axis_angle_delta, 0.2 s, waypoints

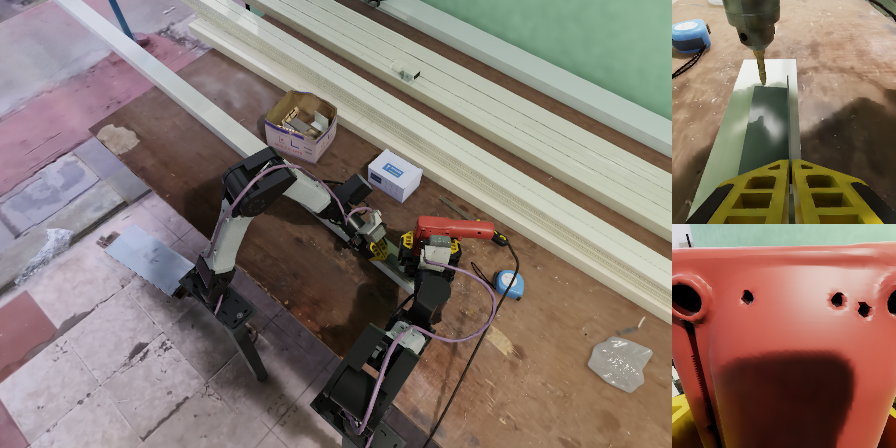R 372 -121 218, 83 55 1, 55 -83 1, 74. L 343 -28 59, -3 -92 -38, -100 2 1, 2. Camera -152 -299 1107, 40 34 -85, 65 -76 0

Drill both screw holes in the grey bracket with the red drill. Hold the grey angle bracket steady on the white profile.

right position: -0.4 0.0 2.0; rotation: 0.07 -0.99 -0.14 6.3; gripper: 3.2
left position: 0.0 0.0 0.0; rotation: 0.88 0.15 0.46 0.3; gripper: 0.0
